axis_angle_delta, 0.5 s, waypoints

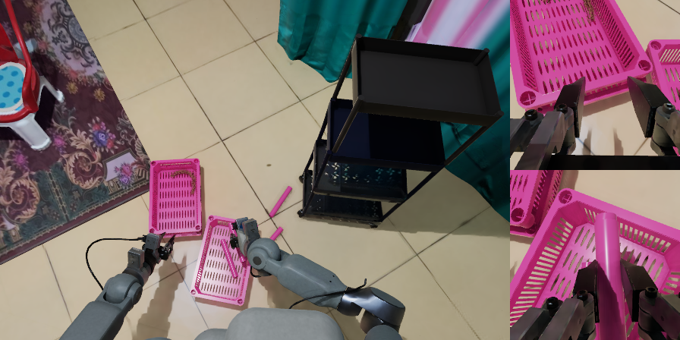R 429 118 124, 40 35 -85, 39 -90 -19, 19. L 397 344 169, 73 -22 -65, -20 -97 10, 37. Camera 68 50 1516, 41 1 -91, 6 -100 2

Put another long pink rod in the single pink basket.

right position: 0.0 1.0 -8.0; rotation: -0.92 0.16 -0.35 0.8; gripper: 0.0
left position: 0.0 0.0 0.0; rotation: 0.95 -0.32 0.03 0.1; gripper: 3.8
